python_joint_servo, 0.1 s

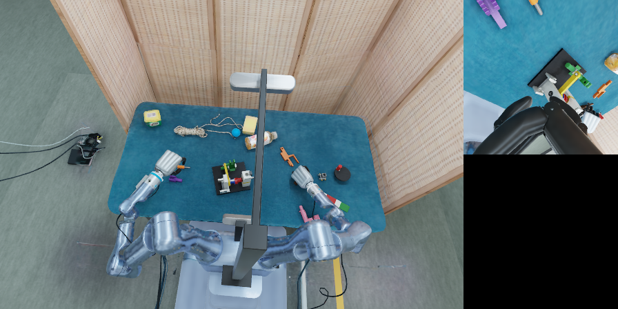R joints 15 -102 46 -48 -156 37 -20, 435 -316 8, 17 -14 -98, 63 77 0, 31, tips -32 98 113, -52 121 134, -52 87 95, -55 85 65, -70 83 53. L joints 21 -106 -85 -94 38 -37 107, 352 286 189, 10 -53 -84, 82 -44 37, 22, tips 20 101 113, 44 115 137, 38 76 82, 48 74 63, 62 70 51. Camera -155 32 1297, 47 2 -88, 8 -100 2
right.servo_j([0.255, -1.789, 0.804, -0.840, -2.719, 0.651, -0.352])
right.gripper.move(0.031)
right.move_thumb(-0.032, 0.098, 0.113)
right.move_index(-0.052, 0.121, 0.134)
right.move_middle(-0.052, 0.087, 0.095)
right.move_ring(-0.055, 0.085, 0.065)
right.move_little(-0.070, 0.083, 0.053)
left.servo_j([0.375, -1.848, -1.482, -1.648, 0.663, -0.650, 1.866])
left.gripper.move(0.022)
left.move_thumb(0.020, 0.101, 0.113)
left.move_index(0.044, 0.115, 0.137)
left.move_middle(0.038, 0.076, 0.082)
left.move_ring(0.048, 0.074, 0.063)
left.move_little(0.062, 0.070, 0.051)

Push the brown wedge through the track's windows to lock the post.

right.servo_j([0.257, -1.793, 0.804, -0.835, -2.719, 0.653, -0.353])
right.gripper.move(0.000)
right.move_thumb(-0.028, 0.100, 0.105)
right.move_index(-0.050, 0.111, 0.130)
left.gripper.move(0.028)
left.move_index(0.044, 0.114, 0.136)
